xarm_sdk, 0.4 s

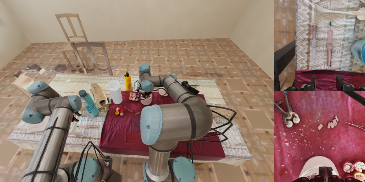R 531 -66 131, -1 0 -100, 27 96 0, 8. L 284 385 231, 0 -21 -98, 100 0 0, 38. Camera -78 -31 929, 64 3 -77, 1 -100 -3
right.set_servo_cartesian([531.4, -66.0, 131.5, -179.7, -0.3, 164.6])
right.set_gripper_position(79)
left.set_servo_cartesian([284.4, 384.8, 231.4, -180.0, 12.1, 90.1])
left.set_gripper_position(370)

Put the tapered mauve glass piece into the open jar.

right.set_servo_cartesian([576.7, -87.7, 105.6, -179.8, -0.2, 164.6])
right.set_gripper_position(1)
left.set_servo_cartesian([284.5, 384.9, 231.5, -179.9, 12.1, 90.0])
left.set_gripper_position(368)
